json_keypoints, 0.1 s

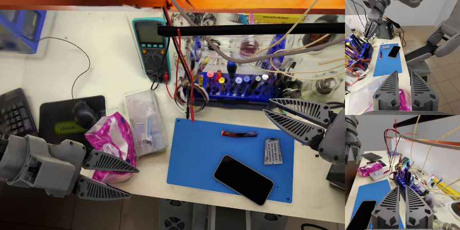R 583 -44 152, 43 75 -50, 88 -46 7, 18. L 390 257 151, -12 -68 -72, -98 18 0, 44. Camera 434 102 660, 22 14 -97, 12 -99 -12
{"right": {"points": [530.8, -133.4, 212.3, 566.0, -34.8, 150.7, 599.8, -52.6, 153.5]}, "left": {"points": [404.9, 338.7, 237.7, 358.7, 262.6, 151.1, 421.8, 251.2, 151.2]}}

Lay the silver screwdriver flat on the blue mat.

{"right": {"points": [530.9, -154.6, 206.1, 575.9, -51.2, 160.6, 608.1, -72.1, 161.2]}, "left": {"points": [404.9, 338.7, 237.5, 358.6, 262.6, 150.9, 422.4, 251.1, 151.1]}}
